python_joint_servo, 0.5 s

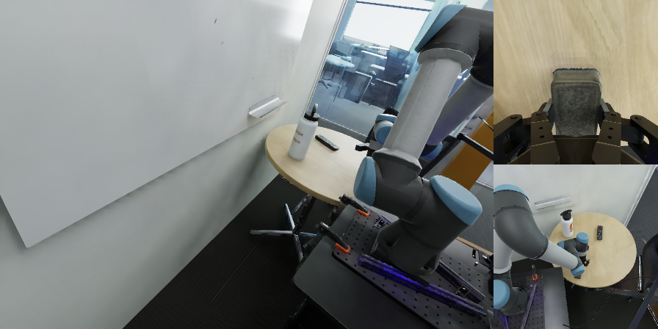R joints -258 -58 121 -145 -102 305, 439 176 50, -10 -24 -97, 93 -38 0, 44. Camera -681 169 625, 71 42 -56, 61 -77 20
arm.servo_j([-4.505, -1.005, 2.113, -2.534, -1.784, 5.321])
arm.gripper.move(0.044)

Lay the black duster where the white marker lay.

arm.servo_j([-4.503, -0.974, 2.114, -2.560, -1.784, 5.322])
arm.gripper.move(0.004)
